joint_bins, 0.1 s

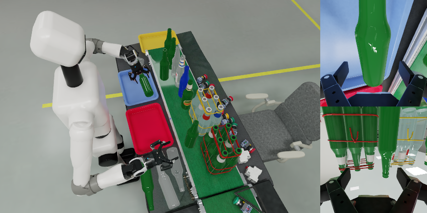R joints 21 -23 -12 -121 -122 7 -14, 387 -304 230, 98 20 0, -20 98 0, 88. L joints -6 58 -23 -108 112 51 38, 331 308 75, 30 -30 -91, 95 11 28, 88. Camera 227 -661 1215, 13 53 -84, 97 -23 0

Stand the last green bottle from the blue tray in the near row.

128 128 128 128 128 128 128 255 121 129 114 135 121 122 119 255
